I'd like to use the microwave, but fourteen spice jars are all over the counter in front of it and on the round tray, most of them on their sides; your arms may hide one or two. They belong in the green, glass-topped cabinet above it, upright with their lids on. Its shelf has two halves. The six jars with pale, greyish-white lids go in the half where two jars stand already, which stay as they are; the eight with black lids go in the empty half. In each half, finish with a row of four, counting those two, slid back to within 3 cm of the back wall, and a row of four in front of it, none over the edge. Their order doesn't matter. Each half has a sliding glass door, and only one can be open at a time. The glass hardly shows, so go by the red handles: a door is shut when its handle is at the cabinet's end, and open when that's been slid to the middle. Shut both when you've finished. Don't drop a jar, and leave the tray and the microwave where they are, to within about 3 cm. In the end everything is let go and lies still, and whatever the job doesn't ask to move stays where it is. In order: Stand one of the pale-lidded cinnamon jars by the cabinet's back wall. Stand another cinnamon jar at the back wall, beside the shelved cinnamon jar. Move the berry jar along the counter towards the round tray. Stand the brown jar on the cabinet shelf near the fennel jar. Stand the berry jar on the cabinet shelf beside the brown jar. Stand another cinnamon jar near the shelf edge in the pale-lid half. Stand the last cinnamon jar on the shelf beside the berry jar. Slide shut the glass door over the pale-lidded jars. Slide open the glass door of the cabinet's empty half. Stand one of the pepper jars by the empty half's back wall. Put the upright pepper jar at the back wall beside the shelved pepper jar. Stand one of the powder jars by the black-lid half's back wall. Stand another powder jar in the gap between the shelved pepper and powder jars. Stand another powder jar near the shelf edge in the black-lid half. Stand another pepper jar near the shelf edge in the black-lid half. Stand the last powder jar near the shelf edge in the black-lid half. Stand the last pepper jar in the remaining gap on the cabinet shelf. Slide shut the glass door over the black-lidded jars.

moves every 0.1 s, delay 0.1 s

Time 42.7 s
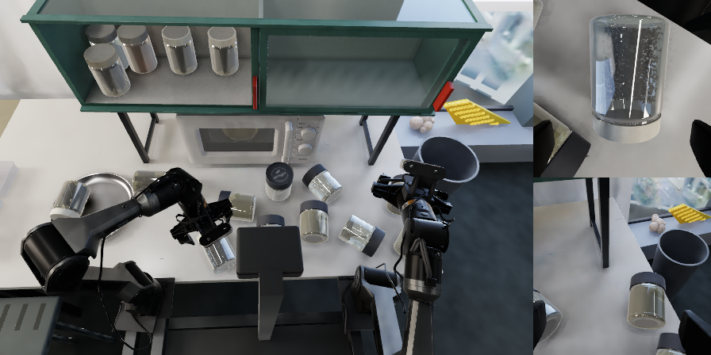C557 R587658350527554580595501467098 L469701335512599496415509448098

R497495501503498499500 L500502499
R497495501503498499500
R498496501
R498498500
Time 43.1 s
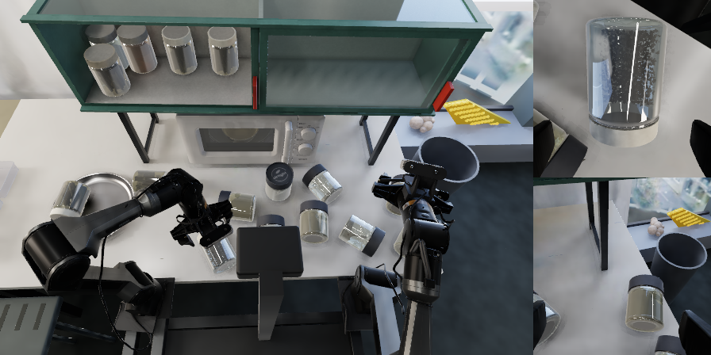C557 R587657350526552581595501469098 L469702335512599496415508448098

hold
hold
hold
hold
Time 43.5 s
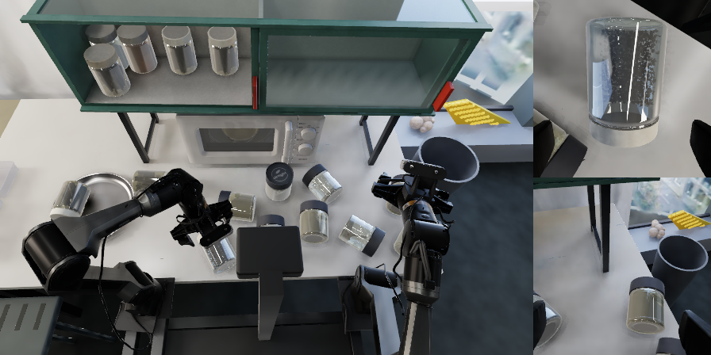C557 R587656350526552581595501469098 L469702335512599496415508448098

L503511500495500504500
L505523500491501509500
L506530499489501511500
L507530499489501510500
L505529499494501506500
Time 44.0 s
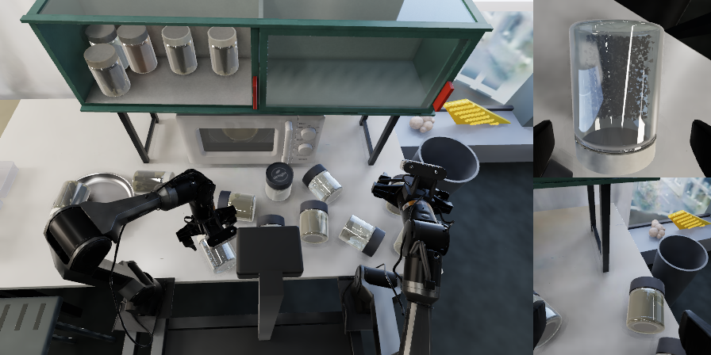C557 R587656350526552581595501469098 L470712333499598482415490449098

L505529499
L504526499
L502523498
L502517499
